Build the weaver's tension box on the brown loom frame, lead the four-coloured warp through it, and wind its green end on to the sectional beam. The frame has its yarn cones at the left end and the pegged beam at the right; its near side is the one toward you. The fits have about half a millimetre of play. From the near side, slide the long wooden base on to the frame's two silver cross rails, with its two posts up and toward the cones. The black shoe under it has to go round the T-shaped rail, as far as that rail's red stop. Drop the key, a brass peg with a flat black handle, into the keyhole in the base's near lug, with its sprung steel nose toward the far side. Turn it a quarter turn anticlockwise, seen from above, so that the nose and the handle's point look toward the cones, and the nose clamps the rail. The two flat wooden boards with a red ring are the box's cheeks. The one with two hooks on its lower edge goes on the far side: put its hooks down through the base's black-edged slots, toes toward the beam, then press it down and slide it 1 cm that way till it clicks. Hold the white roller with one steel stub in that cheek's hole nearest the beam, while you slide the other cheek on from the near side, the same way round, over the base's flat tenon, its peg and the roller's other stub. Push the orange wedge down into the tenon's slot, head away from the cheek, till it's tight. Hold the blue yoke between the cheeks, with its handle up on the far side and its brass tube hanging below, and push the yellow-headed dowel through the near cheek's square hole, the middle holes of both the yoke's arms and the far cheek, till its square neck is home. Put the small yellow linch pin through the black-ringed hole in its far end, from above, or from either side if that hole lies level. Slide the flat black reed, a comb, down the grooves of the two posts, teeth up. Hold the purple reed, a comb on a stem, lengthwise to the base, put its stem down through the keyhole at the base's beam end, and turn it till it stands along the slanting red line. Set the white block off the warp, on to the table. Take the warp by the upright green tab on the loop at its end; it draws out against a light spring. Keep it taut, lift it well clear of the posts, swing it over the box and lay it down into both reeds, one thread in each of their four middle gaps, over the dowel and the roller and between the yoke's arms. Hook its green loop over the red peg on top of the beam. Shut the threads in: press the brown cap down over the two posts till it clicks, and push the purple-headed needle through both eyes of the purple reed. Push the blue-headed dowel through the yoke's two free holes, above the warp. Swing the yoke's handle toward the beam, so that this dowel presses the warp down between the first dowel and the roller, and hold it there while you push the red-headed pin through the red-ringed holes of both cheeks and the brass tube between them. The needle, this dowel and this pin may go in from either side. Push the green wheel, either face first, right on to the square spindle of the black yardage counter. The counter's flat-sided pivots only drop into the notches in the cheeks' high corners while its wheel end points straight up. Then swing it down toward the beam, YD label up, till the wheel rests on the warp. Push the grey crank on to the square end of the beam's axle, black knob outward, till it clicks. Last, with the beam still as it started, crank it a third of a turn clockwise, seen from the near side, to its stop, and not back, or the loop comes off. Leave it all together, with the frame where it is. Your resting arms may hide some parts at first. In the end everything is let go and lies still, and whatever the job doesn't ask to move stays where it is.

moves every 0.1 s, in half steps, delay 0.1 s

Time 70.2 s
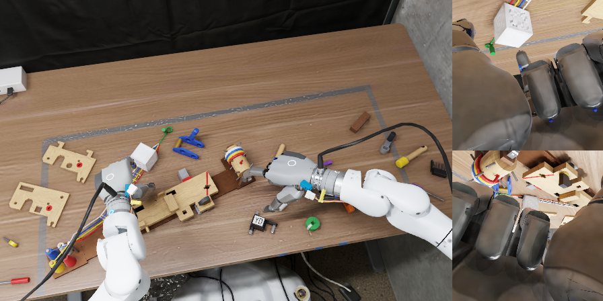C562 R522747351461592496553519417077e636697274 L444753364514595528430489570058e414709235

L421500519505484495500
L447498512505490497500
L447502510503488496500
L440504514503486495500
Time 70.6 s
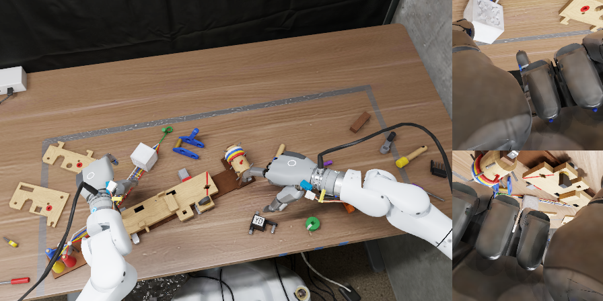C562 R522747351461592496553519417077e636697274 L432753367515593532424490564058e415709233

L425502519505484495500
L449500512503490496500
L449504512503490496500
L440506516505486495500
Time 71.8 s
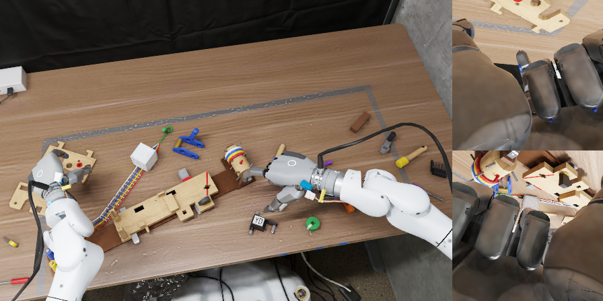C562 R522747351461592496553519417077e636697274 L399757376515589543410494543058e419713238

L424510521503486495500
L448502516502490498500
L450504516504492499500
L442512523505492497500
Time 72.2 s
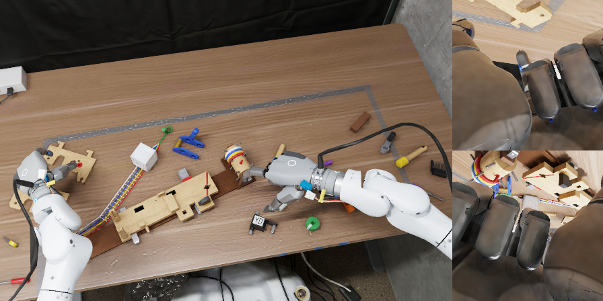C562 R522747351461592496553519417077e636697274 L388759379514588546407495536058e420713242

L428518524503488495500
L450506516503492496500
L458512518
L455522521502498500500
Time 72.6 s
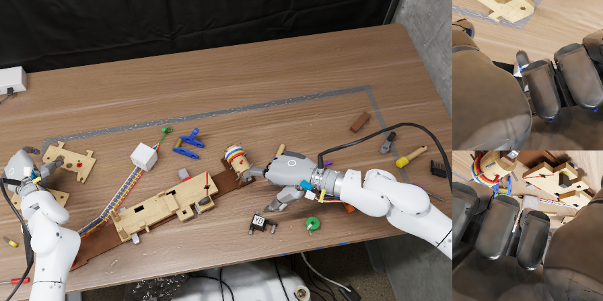C562 R522747351461592496553519417077e636697274 L377762383513586548405497532058e420713247

L453528521
L465522520
L481510512
L492512509
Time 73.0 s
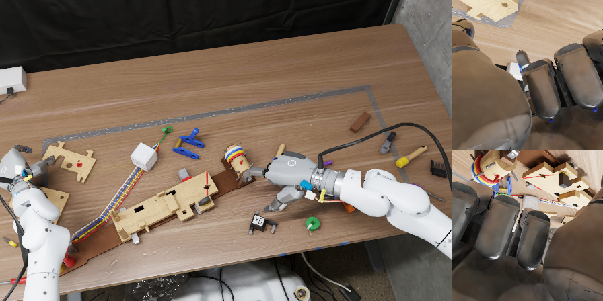C562 R522747351461592496553519417077e636697274 L370766386513587548405497531058e421712253

L500518510
L502522509
L500518508
L500514508
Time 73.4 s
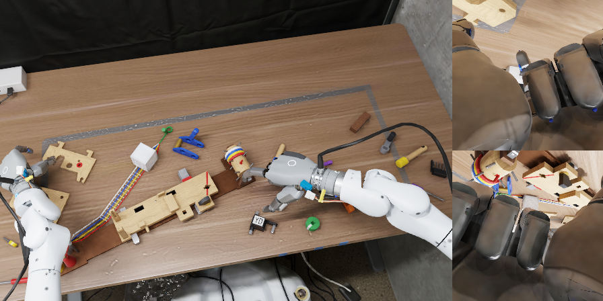C562 R522747351461592496553519417077e636697274 L370770387513586549405497531058e422712255

L500512508
L500512508
L498512508
L499506504
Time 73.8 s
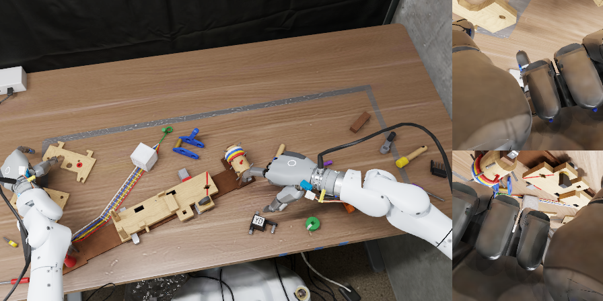C562 R522747351461592496553519417077e636697274 L370773388513586549405497531058e422712257

hold
hold
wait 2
L501512506500498500495
L500522510500498500495
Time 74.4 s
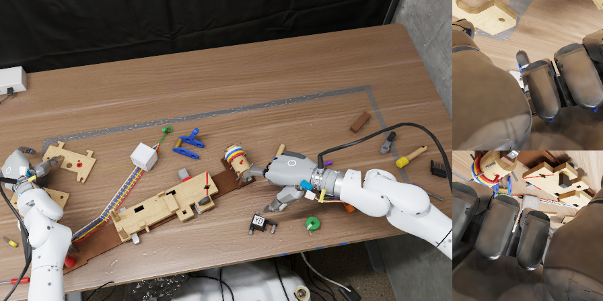C562 R522747351461592496553519417077e636697274 L369774389512586549405497530058e423711259

L504528511
L502522509
L501516506
L501514504
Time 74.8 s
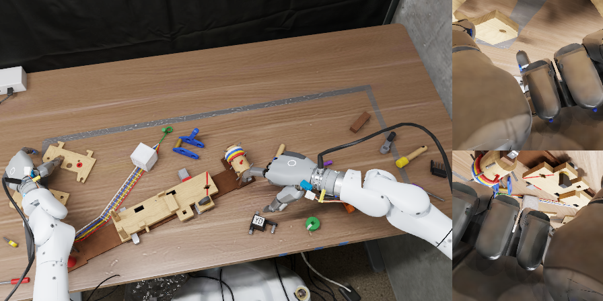C562 R522747351461592496553519417077e636697274 L370778390512586549405497530056e425711262

L501516504
L501512504
L502508502500500500491
L502506502500500500491
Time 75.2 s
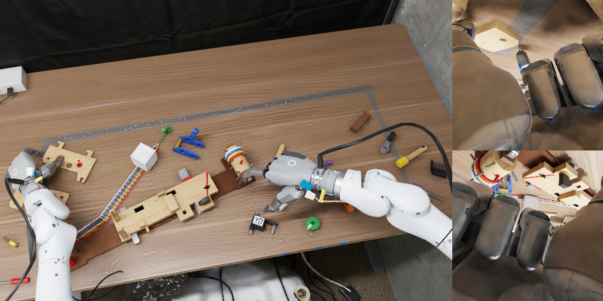C562 R522747351461592496553519417077e636697274 L370780391512586549405497530051e426711265

L502508502
L502506502
L500502502500500500460
L500500500500500500460
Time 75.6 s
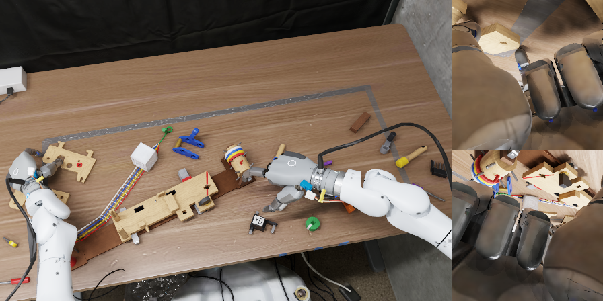C562 R522747351461592496553519417077e636697274 L370781392512586549405497530036e426711266

L500504498498498500468
L500502498500500500468
L502502498500500500468
hold
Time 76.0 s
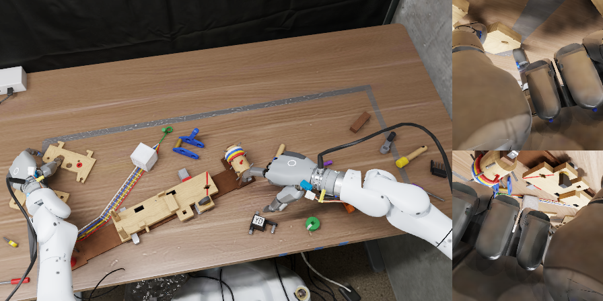C562 R522747351461592496553519417077e636697274 L370781392512586549405497530036e426711266

hold
hold
hold
R477496512495496495500 L498472500
R452490523489490492500 L498442500
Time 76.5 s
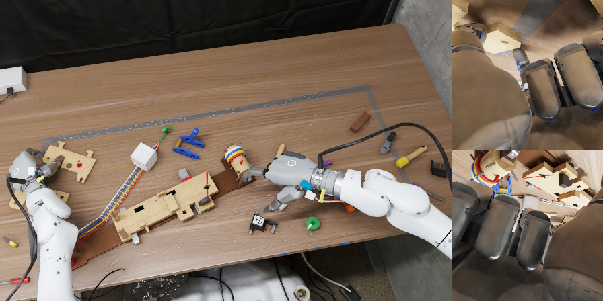C562 R521748351463593493554515417077e633698278 L371781391512587548404498529036e425711264

R434478535490486490500 L500424502500510510490
R428472541490484490500 L504426503500518518490
R438472536491488492500 L504448499500518518490
R438474536491488492500 L511456496498518518490
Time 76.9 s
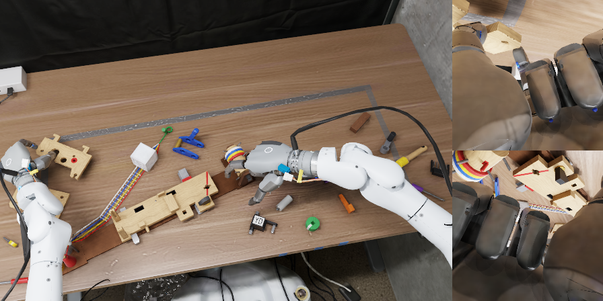C562 R509746356471594481562504422077e622703292 L370767392508588547408488537036e420710258

R434478535490486490500 L518454493498520520490
R434478535490486490500 L517452495498518520490
R433476537490486490500 L522456494498518520490
R431478537488486487500 L528454493498520520490
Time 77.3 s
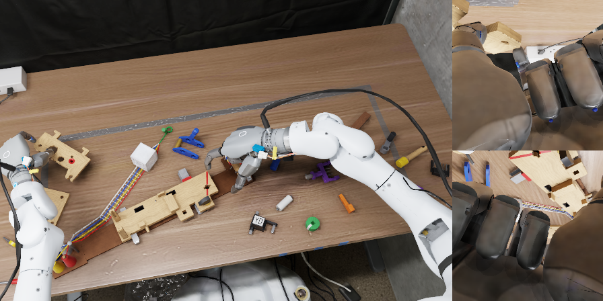C562 R497743362481594470569491428077e606702307 L374758390502589545416477548036e416707251

R434478535490486488500 L528458491498520518490
R434476535490486490500 L533456490498520520490
R431478537488486487500 L537456487498520522490
R442480533490488488500 L535462491500518518490
